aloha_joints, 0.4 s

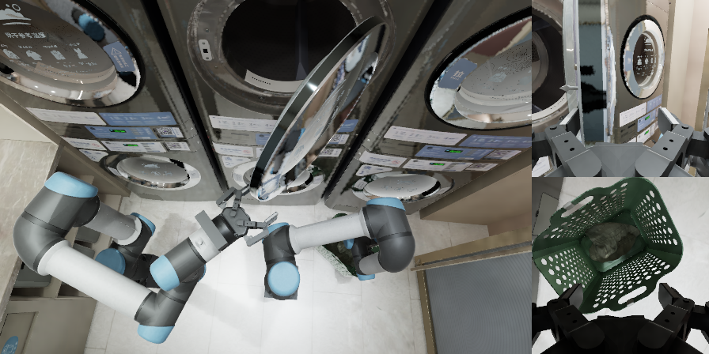R joints -257 -25 116 -180 -90 -6, 238 -764 527, 0 0 -100, -95 -32 0, 85. L joints -291 -94 99 -185 -26 0, 156 -241 1478, 67 -74 0, -74 -67 0, 85. Camera -64 -263 2198, 37 3 -93, 8 -100 0
[-5.087, -1.642, 1.728, -3.228, -0.460, -0.001, 1.00, -4.487, -0.435, 2.017, -3.149, -1.568, -0.101, 1.00]

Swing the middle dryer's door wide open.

[-5.111, -1.561, 1.650, -3.230, -0.428, -0.001, 1.00, -4.487, -0.435, 2.017, -3.149, -1.568, -0.101, 1.00]
